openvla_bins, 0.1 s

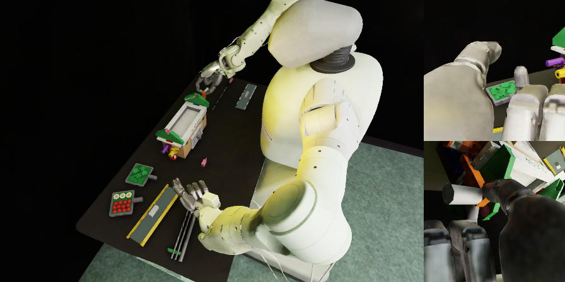R -38 -239 1097, -25 91 34, 90 35 -28, 13, tips -28 -86 195, -26 -104 195, -15 -76 100, 4 -80 92, 22 -87 79. L -124 140 764, -64 -76 7, 10 1 99, 30, tips -34 85 195, -32 122 194, -12 79 98, 5 80 91, 24 86 80. Camera 863, 0 -65 -76

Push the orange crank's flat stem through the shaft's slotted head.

127 129 129 128 128 128 0 128 128 128 128 128 128 128 128 128 128 128 128 128 128 128 128 128 128 128 128 128 84 128 128 128 128 128 128 128 128 128 128 128 128 128 128 128
